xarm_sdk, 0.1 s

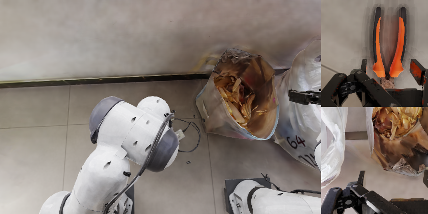R 352 -362 582, 47 -1 -88, 1 100 -1, 87. L 332 77 31, 0 0 -100, -52 86 0, 68. Camera 172 82 1163, 25 -1 -97, -4 -100 0
right.set_servo_cartesian([352.4, -361.8, 581.6, -179.3, 28.1, 179.6])
right.set_gripper_position(844)
left.set_servo_cartesian([331.7, 76.6, 30.6, 179.9, 0.0, -148.8])
left.set_gripper_position(654)

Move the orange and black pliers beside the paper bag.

left.set_servo_cartesian([331.8, 76.7, 23.7, 180.0, 0.0, -148.8])
left.set_gripper_position(655)
